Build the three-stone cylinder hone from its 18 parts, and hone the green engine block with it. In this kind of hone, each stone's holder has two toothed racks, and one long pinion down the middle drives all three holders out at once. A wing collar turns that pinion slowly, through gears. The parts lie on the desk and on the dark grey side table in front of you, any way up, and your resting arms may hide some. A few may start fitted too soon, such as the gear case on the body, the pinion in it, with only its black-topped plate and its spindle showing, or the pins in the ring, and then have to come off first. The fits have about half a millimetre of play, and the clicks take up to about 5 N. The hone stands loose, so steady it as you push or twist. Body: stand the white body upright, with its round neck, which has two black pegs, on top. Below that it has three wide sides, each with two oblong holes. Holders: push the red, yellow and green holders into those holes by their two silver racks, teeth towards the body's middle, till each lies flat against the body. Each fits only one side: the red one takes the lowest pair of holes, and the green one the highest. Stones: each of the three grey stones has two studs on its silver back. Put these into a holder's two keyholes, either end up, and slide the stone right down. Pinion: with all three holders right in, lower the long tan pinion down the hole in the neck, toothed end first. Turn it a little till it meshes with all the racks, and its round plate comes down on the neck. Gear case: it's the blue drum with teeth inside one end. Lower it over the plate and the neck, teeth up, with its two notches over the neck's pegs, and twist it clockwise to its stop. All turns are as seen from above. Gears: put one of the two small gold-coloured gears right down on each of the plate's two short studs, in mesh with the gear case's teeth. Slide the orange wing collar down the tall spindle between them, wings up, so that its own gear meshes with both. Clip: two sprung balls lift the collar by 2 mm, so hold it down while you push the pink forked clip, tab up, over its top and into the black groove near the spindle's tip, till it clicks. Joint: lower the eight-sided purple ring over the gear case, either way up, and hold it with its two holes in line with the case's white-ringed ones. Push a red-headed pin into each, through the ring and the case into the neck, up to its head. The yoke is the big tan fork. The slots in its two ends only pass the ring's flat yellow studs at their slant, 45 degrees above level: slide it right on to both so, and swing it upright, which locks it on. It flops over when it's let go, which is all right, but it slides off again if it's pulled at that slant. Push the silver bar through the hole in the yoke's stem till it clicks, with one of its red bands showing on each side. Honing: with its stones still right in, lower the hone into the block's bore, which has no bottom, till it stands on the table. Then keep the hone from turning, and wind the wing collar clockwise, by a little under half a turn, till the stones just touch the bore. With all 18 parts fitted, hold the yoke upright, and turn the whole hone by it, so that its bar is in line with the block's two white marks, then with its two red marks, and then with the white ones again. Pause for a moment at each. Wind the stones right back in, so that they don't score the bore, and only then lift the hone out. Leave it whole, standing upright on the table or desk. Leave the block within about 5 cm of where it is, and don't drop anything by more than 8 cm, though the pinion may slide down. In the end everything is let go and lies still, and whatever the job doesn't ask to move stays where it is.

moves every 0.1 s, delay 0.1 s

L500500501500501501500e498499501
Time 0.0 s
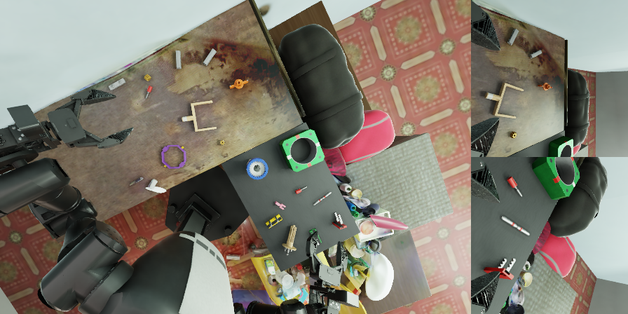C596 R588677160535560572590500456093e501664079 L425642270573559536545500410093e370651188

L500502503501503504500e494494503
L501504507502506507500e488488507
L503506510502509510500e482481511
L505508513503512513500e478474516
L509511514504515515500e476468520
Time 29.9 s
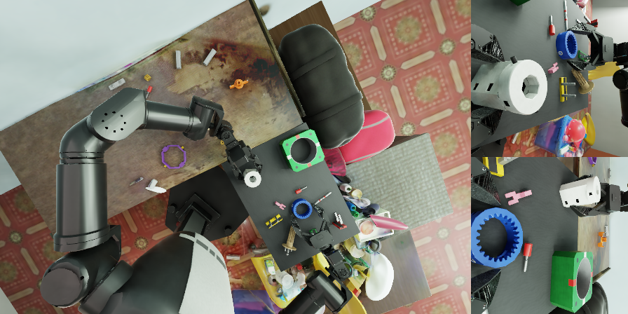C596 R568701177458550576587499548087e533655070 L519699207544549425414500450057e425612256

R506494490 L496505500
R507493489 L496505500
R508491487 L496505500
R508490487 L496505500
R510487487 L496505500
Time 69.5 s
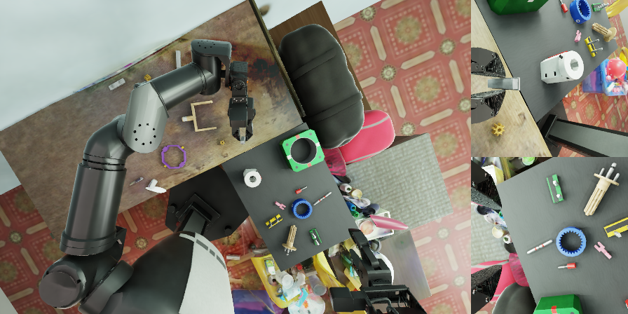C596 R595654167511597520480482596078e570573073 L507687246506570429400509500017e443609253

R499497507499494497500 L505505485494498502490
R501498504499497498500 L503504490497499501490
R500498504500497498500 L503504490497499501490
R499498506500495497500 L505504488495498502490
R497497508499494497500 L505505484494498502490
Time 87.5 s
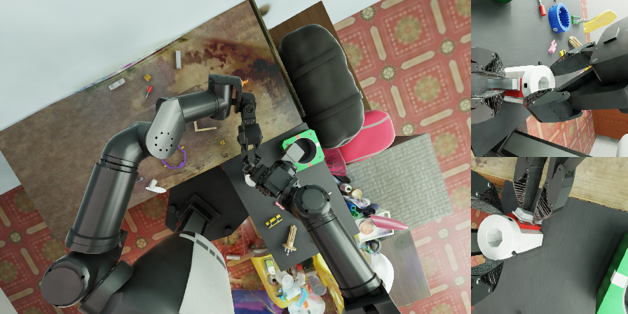C596 R516686210482596481572500431063e561583156 L516693221510550414401500489017e448616250

R499507500 L499503491
R499507500 L499504492
R499507500 L499504492
R499507500 L498504492
R499507500 L498505492
R499507500 L498505492
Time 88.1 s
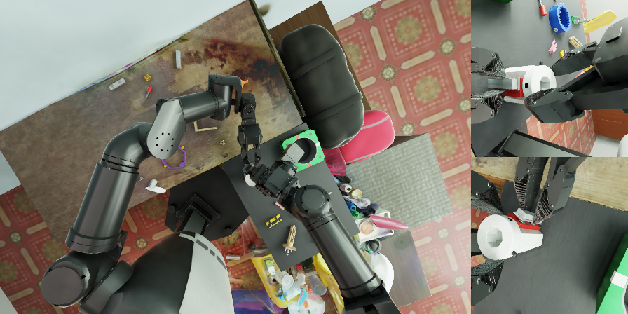C596 R516686210482596481572500431063e561583156 L516694221510550414401500489017e448617249

R499507500 L498504492
R499507500 L498504492
R499507500 L498504492
R499507500 L498504492
R499507500 L499504493
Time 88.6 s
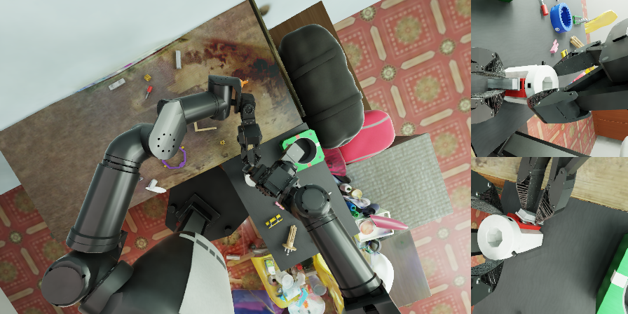C596 R516686210482596481572500431063e561583156 L516695221510550414401500488017e448618249

R499507500 L499504493
R499507500 L499502493
R499507500 L499501493
R499507500 L499501493
R499507500 L499501493
R499507500 L499501493
R499507500 L499501493
R499507500 L499501493
R499507500 L499501493
R499507500 L499501493
R499507500 L499501493
R499507500 L499501493
R499507500 L499501493
R499507500 L499501493
R499507500 L499500495
R499507500 L500500497
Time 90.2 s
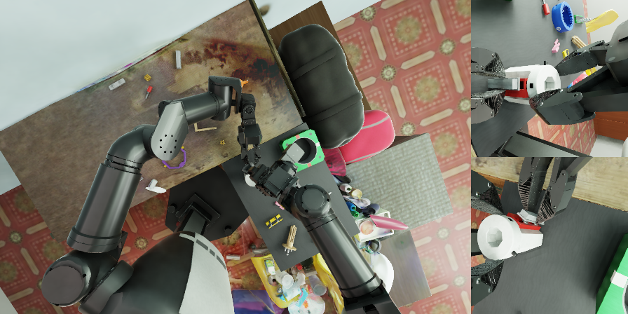C596 R516686210482596481572500431063e561583156 L516696221510550414401500489017e449619248

R499507500 L499499499500502500490
R499507500 L499497500
R499507500 L499494501
R499507500 L499493501
R499507500 L498494501
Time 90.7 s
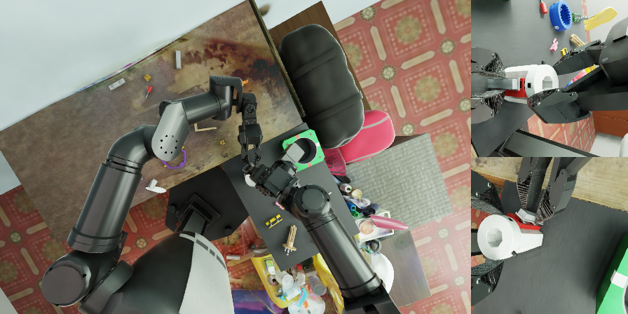C596 R516686210482596481572500431063e561583156 L516695221508550414400500491017e449619248

R499507500 L497496502
R499507500 L498498503
R499507500 L498500504
R499507500 L499500503
R499507500 L499500502
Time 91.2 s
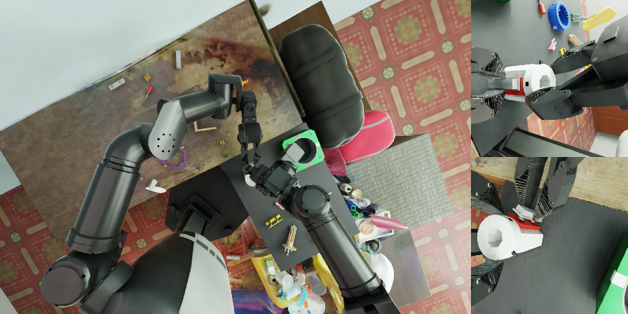C596 R516686210482596481572500431063e561583156 L516693222508550414400500491017e449618249

R499507500 L499500502
R499507500 L499500502
R499507500 L499500502
R499507500 L500500502
R499507500 L500500500
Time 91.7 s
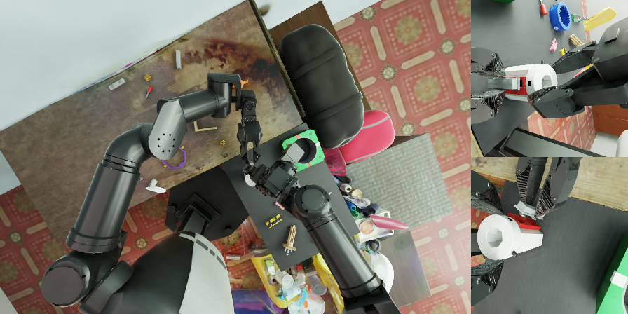C596 R516686210482596481572500431063e561583156 L515693223508550414400500490017e448618249

R499507500 L500499497
R499507500 L500499497
R499507500 L499500499
R499507500 L499501499
R499507500
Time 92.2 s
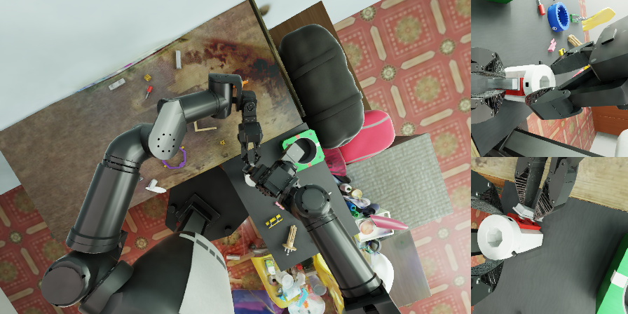C596 R516686210482596481572500431063e561583156 L516693222508550414400500491017e448618249

R499507500
R499507500
R499507500
R499507500
R499507500
R499507500
R499507500
R499507500
R499507500
R499507500
R499507500
R499507500
R499507500
R499507500 L499500498
R499507500 L499500496
R499507500 L499500496
R499507500 L500500496
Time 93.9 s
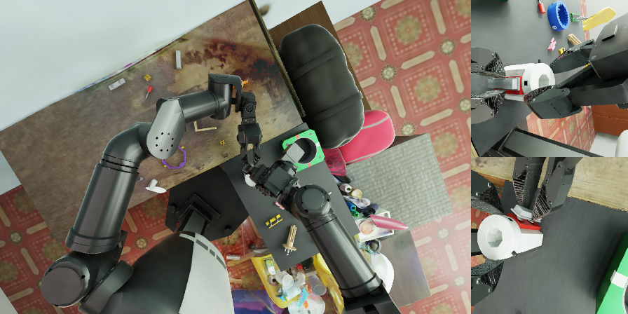C596 R516686210482596481572500431063e561583156 L515693221508550414400500490017e448617249

R499507500 L500501497
R499507500 L500502498
R499507500 L500502497
R499507500 L500502496
R499507500 L500500495
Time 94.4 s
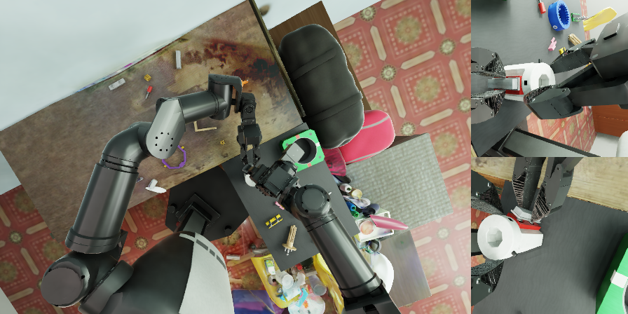C596 R516686210482596481572500431063e561583156 L515694221509550414401500490017e448616250

R499507500 L500500493
R499507500 L500499492
R499507500 L501499491
R499507500 L501500491
R499507500 L502502491
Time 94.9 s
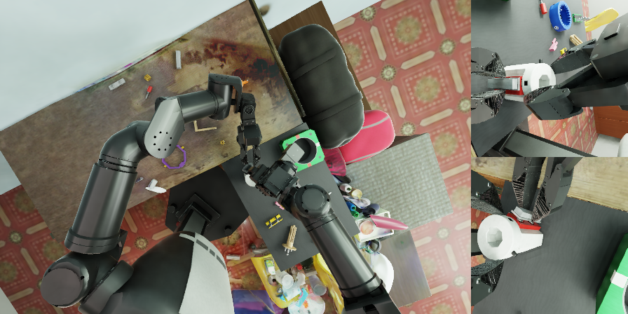C596 R516686210482596481572500431063e561583156 L515694221509551415401500489017e447616250

R499507500 L502502491
R499507500 L500503493
R499507500 L499503497
R499507500 L499502497
R499507500 L500502497
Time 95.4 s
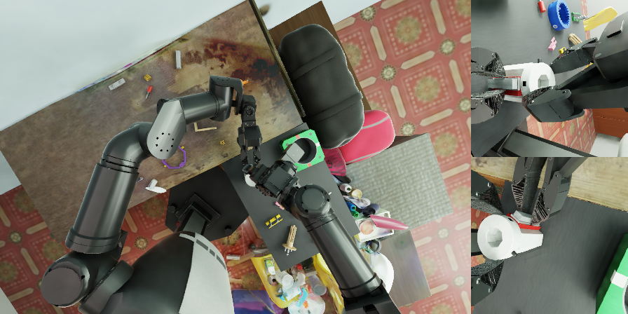C596 R516686210482596481572500431063e561583156 L516695219509550414401500490017e448617249

R499507500 L500503497
R499507500 L500503498
R499507500 L499502498
R499507500 L500502498
R499507500 L500503498
